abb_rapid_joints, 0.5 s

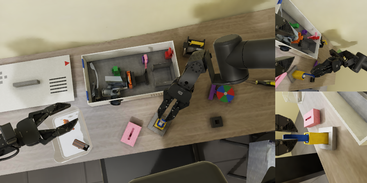R joints 75 -142 -36 -104 142 25 -45, 237 -73 133, -55 45 -70, -64 -77 0, 16. L joints 21 109 -39 -114 56 -49 -23, 291 232 232, 32 -88 -35, -94 -34 0, 48. Camera 202 34 990, 16 -3 -99, -16 -99 0
T_ROB_R: MoveAbsJ [74.6,-141.8,-35.8,-103.8,141.6,25.2,-44.9], vmax, fine, tool0;
T_ROB_R: g_MoveTo 16.3;
T_ROB_L: MoveAbsJ [21.3,109.4,-39.4,-113.9,55.9,-48.8,-22.7], vmax, fine, tool0;
T_ROB_L: g_MoveTo 47.9;

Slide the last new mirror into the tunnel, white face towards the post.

T_ROB_R: MoveAbsJ [76.5,-142.4,-35.9,-102.2,142.5,25.9,-44.1], vmax, fine, tool0;
T_ROB_R: g_MoveTo 0.0;
T_ROB_L: g_MoveTo 48.2;
